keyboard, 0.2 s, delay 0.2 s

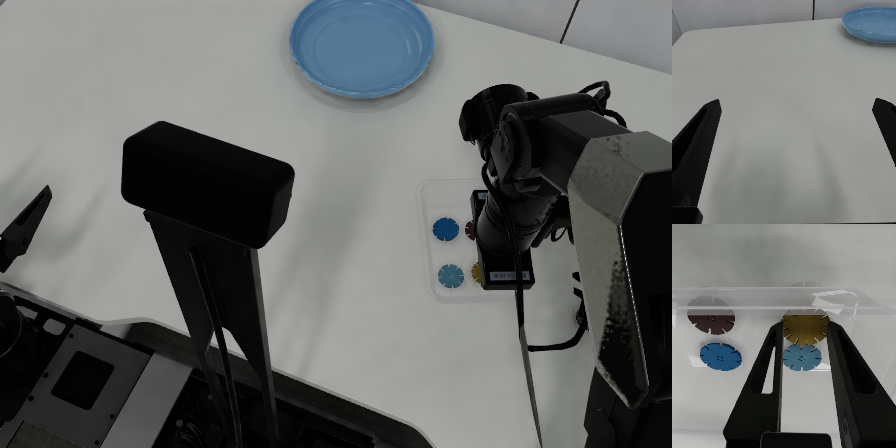R 166 667 315, -1 100 1, 2 1 -100, 28. L -343 574 371, 40 3 91, 91 6 -41, 97. Camera 690, 0 87 49, 100 0 0

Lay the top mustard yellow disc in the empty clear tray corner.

R> z13
